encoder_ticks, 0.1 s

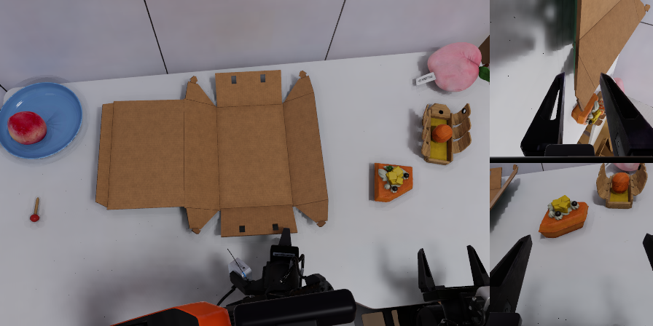R joints -1 1 0 0 -2 8, 128 -337 108, 100 -4 -8, -5 -99 -11, 93. L joints -82 116 -60 -5 54 -142, 199 -49 58, 82 -23 -52, 53 -1 85, 30. Camera 74 50 870, 34 -4 -94, -11 -99 0
2040,2064,2050,2051,2028,2134,93,1112,3367,1365,1994,2666,430,30

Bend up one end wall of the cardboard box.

2040,2064,2050,2051,2028,2134,93,1128,3380,1376,1958,2651,457,30
